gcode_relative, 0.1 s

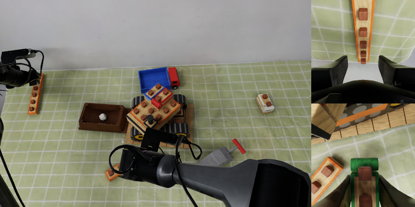R 228 43 52, 30 -9 -95, -29 -96 0, 31. L 533 509 67, 49 7 -87, -14 99 0, 54. Camera 13 -3 711, 54 5 -84, 1 -100 -5

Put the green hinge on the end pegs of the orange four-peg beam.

T1 G91 G1 X-0.4 Y1.7 Z-3.5 A0.0 B0.0 C0.0 S17.6
T2 G91 G1 X0.0 Y0.0 Z0.0 A0.0 B0.0 C0.0 S54.6
